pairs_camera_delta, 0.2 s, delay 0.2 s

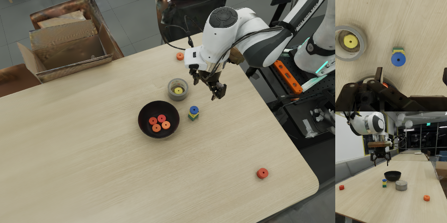R 138 -75 903, 0 46 89, 67 66 -34, 84. Camera 958, -1 -46 -89

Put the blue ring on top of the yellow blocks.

done
